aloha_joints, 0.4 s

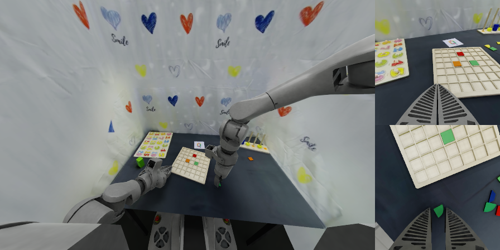R joints 45 -38 -137 -124 136 -45 -35, 191 -136 26, 0 0 -100, 74 -67 0, 30. L joints 110 24 -1 -148 -15 50 -7, 275 132 26, 74 -34 -58, -42 -91 -1, 0. Base. Camera -116 25 582, 84 1 -54, 0 -100 0
[1.920, 0.420, -0.016, -2.582, -0.258, 0.869, -0.126, 0.00, 0.791, -0.656, -2.387, -2.161, 2.369, -0.782, -0.606, 0.25, 0.000, 0.000, 0.000]

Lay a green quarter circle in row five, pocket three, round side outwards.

[1.920, 0.420, -0.016, -2.582, -0.258, 0.869, -0.126, 0.00, 0.796, -0.661, -2.389, -2.163, 2.367, -0.779, -0.605, 0.26, 0.000, 0.000, 0.000]
